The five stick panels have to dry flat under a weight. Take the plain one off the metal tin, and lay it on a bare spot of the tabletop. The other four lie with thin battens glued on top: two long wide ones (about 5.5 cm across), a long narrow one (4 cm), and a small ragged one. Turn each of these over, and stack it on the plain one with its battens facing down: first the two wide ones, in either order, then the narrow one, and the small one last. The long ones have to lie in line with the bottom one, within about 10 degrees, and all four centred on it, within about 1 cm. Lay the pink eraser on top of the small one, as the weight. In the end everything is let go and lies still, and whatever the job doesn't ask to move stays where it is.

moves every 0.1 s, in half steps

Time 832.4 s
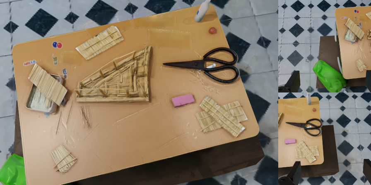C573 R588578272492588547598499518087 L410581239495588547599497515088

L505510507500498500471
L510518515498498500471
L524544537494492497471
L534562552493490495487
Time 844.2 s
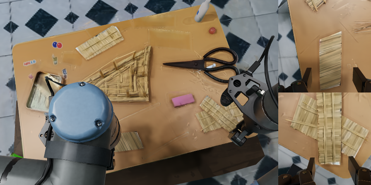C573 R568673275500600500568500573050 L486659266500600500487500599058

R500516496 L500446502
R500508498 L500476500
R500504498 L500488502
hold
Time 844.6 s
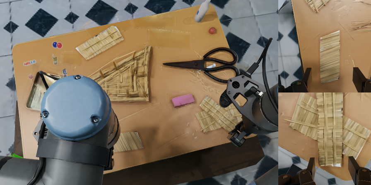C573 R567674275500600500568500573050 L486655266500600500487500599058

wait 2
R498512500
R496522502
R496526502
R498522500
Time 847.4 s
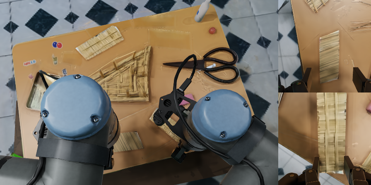C573 R534676267500600500563500578038 L486655266500600500487500599058

R500532502
R500522500
R500510500
R500504500
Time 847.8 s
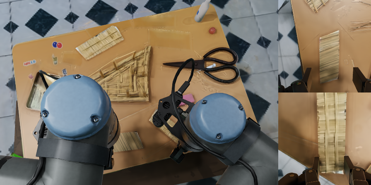C573 R534679267500600500563500578038 L486655266500600500487500599058

R500500502500500500514
R500500502500500500512
R500488502500500500512
R500478502500500500506
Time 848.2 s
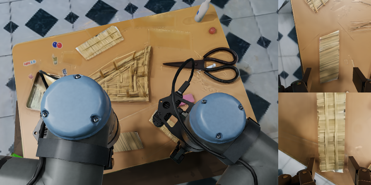C573 R534678267500600500563500578050 L486655266500600500487500599058

R509456507500488500517
R519444512500476500518
R539446527500456500518
R554458535500446500510
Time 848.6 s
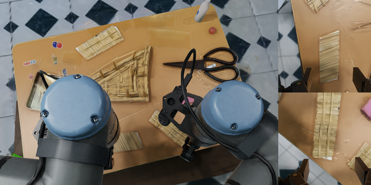C573 R539670270501600500548500588068 L486655266500600500487500599058

R566476542500436500500
R566482542500434502500
R566492542500430502500
R566498542500430500500
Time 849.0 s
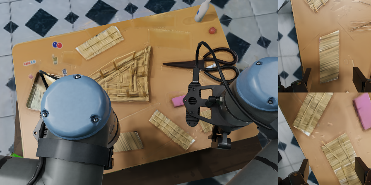C573 R551667277500600500507500600067 L486655266500600500487500599058

R568510540500434500500
R570520542500440500500
R553540532500458500500
R533554524500474500500
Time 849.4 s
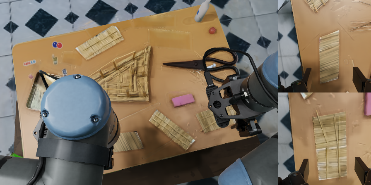C573 R561672284500600500474500597067 L486655266500600500487500599058

R513548510500490500500
R507534505
R500514500
R500508500
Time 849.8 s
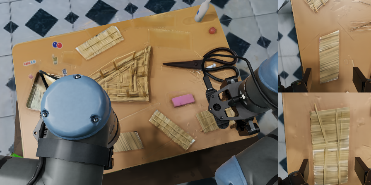C573 R563677285500600500471500596067 L486655266500600500487500599058

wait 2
R500506498
R500514498
R500516498
R500516500
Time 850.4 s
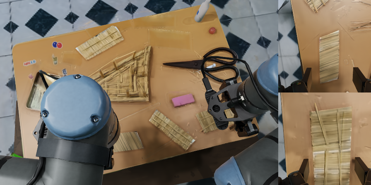C573 R563679285500600500471500596067 L486655266500600500487500599058

R500508500500500500478
R500504500500500500478
R500500500500500500478
R500500500500500500491
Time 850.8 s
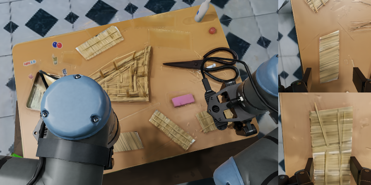C573 R563680285500600500471500596055 L486655266500600500487500599058

R500500500500500500491
R500500500500500500491
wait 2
R500490500 L502496504500502498511
R500480500 L501492510499502494511
R494454503501502508490 L501480522498504486511
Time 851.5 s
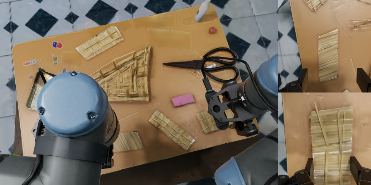C573 R563678284500600499471501596055 L486654267503600499488501599068

R487436507502506516490 L502472532497504477500
R468420514502510532490 L505460545496508465500
R452416519501514542490 L506456551495512457500
R437418525502518553490 L506454555494514447500
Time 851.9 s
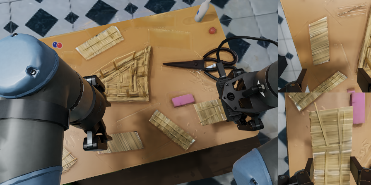C573 R558667286483599500476496597055 L487648274521598497493505600069

R434424527503520557490 L506454553494514445500
R432432528503520559490 L504454551495514441500
R433436526503518561490 L504454549495514441500
R433442524501520561490 L505456547493514441500
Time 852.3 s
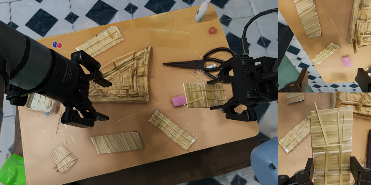C573 R544652291445583507493487599055 L488638284557581489506510599069

R435444525501520561490 L505456547493514441500
R437444525501520561490 L505456547493514441500
R437444525501520561490 L502456549495514441500
R437444523501520563500 L502456551495514441500
